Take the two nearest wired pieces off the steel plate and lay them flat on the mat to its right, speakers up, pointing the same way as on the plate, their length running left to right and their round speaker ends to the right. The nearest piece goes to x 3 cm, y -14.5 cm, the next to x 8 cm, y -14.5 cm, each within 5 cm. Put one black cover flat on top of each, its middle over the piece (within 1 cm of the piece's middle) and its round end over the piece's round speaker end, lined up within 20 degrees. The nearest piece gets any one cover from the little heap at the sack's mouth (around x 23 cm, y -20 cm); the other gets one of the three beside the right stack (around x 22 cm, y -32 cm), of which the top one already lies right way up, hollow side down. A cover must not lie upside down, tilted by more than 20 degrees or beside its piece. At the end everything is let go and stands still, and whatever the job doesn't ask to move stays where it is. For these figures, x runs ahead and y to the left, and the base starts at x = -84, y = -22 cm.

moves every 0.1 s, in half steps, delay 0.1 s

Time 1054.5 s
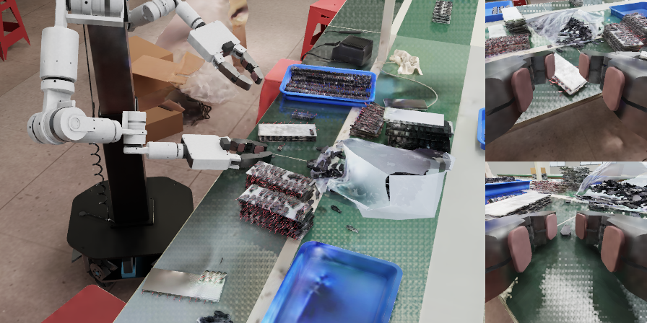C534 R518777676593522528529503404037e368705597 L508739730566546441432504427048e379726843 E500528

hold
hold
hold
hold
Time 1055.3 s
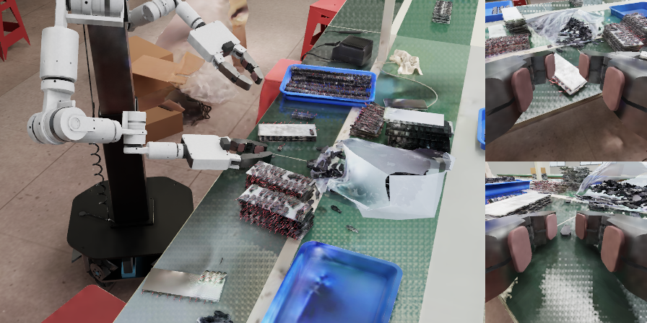C534 R518777676593522528529503404037e368705597 L508739730566546441432504427047e379726843 E500528

hold
hold
hold
hold
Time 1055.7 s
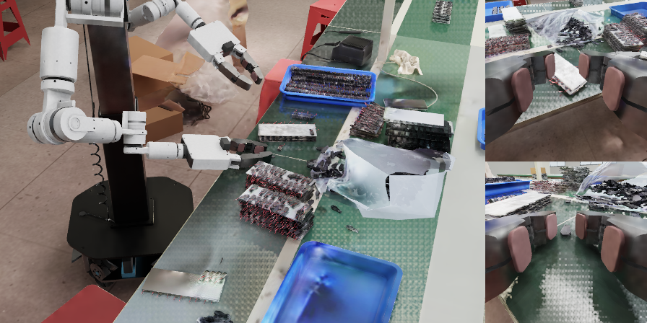C534 R518777676593522528529503404037e368705597 L508739730566546441432504427046e379726843 E500528

hold
hold
hold
hold
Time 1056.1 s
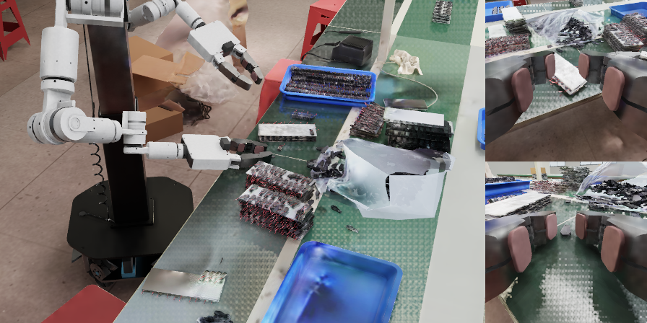C534 R518777676593522528529503404037e368705597 L508739730566546441432504427046e379726843 E500528

hold
hold
hold
hold
